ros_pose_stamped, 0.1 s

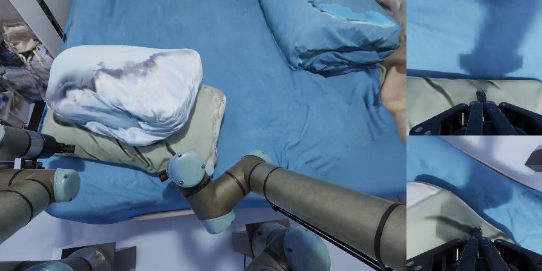R 290 11 70, 29 13 -95, -42 91 0, 0. L 404 389 67, 31 -5 -95, 17 99 0, 0. Camera 84 -18 759, 43 -12 -89, -12 -99 7
right_pose: {position: {x: 0.2898, y: 0.0112, z: 0.0697}, orientation: {x: -0.213, y: 0.964, z: 0.034, w: 0.157}}
right_gripper: {position: 0.0000}
left_pose: {position: {x: 0.4043, y: 0.3892, z: 0.0668}, orientation: {x: 0.085, y: 0.984, z: -0.013, w: 0.158}}
left_gripper: {position: 0.0002}

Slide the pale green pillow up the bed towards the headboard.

right_pose: {position: {x: 0.3054, y: 0.0042, z: 0.0690}, orientation: {x: -0.213, y: 0.964, z: 0.034, w: 0.156}}
left_pose: {position: {x: 0.4176, y: 0.3825, z: 0.0669}, orientation: {x: 0.085, y: 0.984, z: -0.012, w: 0.157}}
left_gripper: {position: 0.0003}
